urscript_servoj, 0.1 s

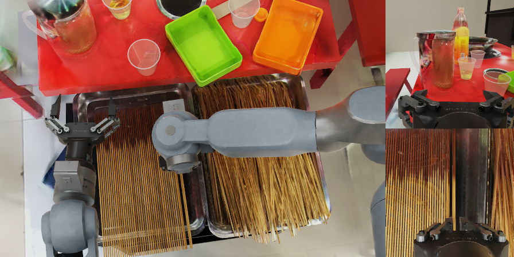R joints 5 75 -69 86 151 -11 73, 385 31 41, 0 0 -100, -4 -100 0, 13. L joints 74 -79 -31 -114 -8 25 7, 540 202 222, 94 -16 -28, -18 -98 -2, 103. Camera 117 54 1287, 28 -5 -96, -18 -98 0
servoj([0.0881, 1.3012, -1.2041, 1.5040, 2.6345, -0.1951, 1.2745]) # right
rq_move(222) # right
servoj([1.2971, -1.3826, -0.5386, -1.9941, -0.1439, 0.4288, 0.1177]) # left
rq_move(0) # left

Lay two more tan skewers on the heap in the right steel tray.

rq_move(226) # right
